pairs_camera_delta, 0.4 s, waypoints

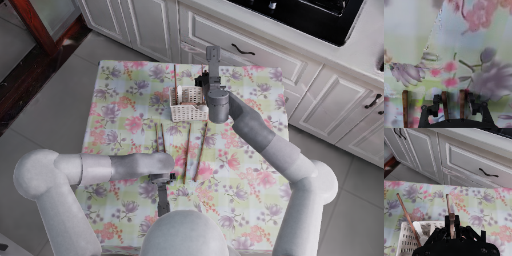R 48 -185 1140, -10 -49 87, 99 -9 7, 7. L -107 204 1250, -2 33 95, -99 11 -6, 47. Camera 1243, 1 -40 -92

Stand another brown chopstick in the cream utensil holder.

R: position x=+0 y=+0 z=+0 grip=-7 | L: position x=+1 y=+0 z=+0 rotation rx=+0.0 ry=+0.0 rz=+0.0 grip=-4
